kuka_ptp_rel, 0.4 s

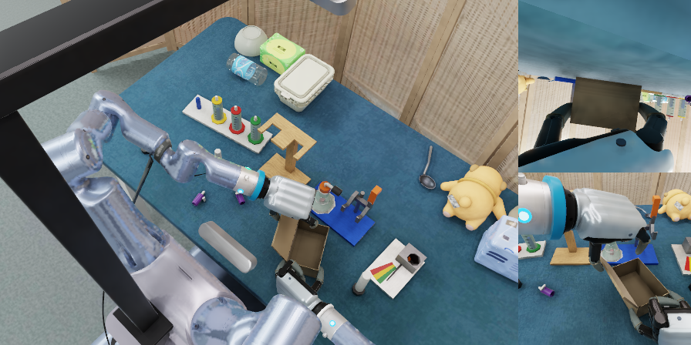R joints 10 -119 73 -40 126 86 -39, 267 -107 37, 87 35 -34, -41 90 -14, 82, tips 4 52 133, 5 151 140, -7 87 84, -25 86 81, -44 91 80. L joints -36 -99 -41 -108 9 17 133, 312 -37 133, 6 -12 -99, 41 -90 14, 74, tips -1 49 138, -1 141 146, 11 83 87, 29 84 82, 48 90 80. Camera -112 -302 1196, 38 34 -86, 67 -74 0

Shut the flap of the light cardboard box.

R: PTP_REL {A1 0.45, A2 0.79, A3 -2.75, A4 0.19, A5 2.91, A6 -0.99, A7 -0.87}
R: GRIP(71.9)
L: PTP_REL {A1 -10.82, A2 -4.91, A3 -2.58, A4 7.47, A5 -2.99, A6 3.36, A7 -1.39}
L: GRIP(82.3)
